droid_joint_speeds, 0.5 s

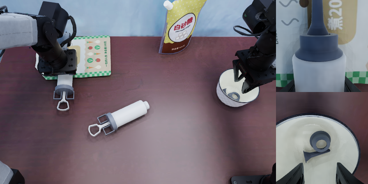R joints 6 97 69 -68 0 86, 273 -283 83, -9 -1 -100, -98 -17 9, 40. L joints -12 106 66 -37 -3 -14, 367 243 28, 23 1 -97, 5 -100 0, 43. Camera -27 47 584, 49 -5 -87, -5 -100 3

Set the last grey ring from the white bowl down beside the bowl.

[0.00, 0.00, 0.00, 0.00, 0.00, 0.00, 0.59, 0.00, -0.05, 0.01, -0.02, 0.00, 0.00, 0.34]
